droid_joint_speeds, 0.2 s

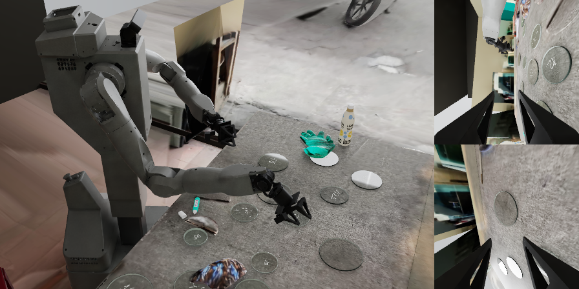R joints -29 -13 -17 76 -92 0 -60, 770 -516 127, 69 -27 -67, -63 22 -74, 54. L joints 35 48 -69 -109 -41 -4 -11, 522 -36 149, 48 -88 0, 0 -1 -100, 44. Torso joints -367. Base. Camera 477 -1755 1304, -1 83 -56, 100 2 0

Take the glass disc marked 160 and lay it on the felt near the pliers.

[0.00, 0.00, 0.00, 0.01, 0.00, 0.01, 0.00, 0.39, 0.00, 0.00, 0.00, 0.00, -0.01, 0.00, 0.00, 0.50, 0.012, 0.000, 0.000, 0.00]
